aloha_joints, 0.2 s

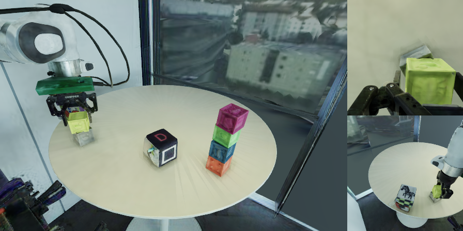R joints 8 4 9 -149 -3 152 -34, 420 137 84, -1 0 -100, -82 57 0, 73. Camera 173 -440 429, 71 50 -49, 59 -80 4
[0.147, 0.074, 0.156, -2.593, -0.058, 2.648, -0.590, 0.83]

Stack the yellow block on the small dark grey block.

[0.149, 0.011, 0.162, -2.585, -0.033, 2.578, -0.614, 1.00]
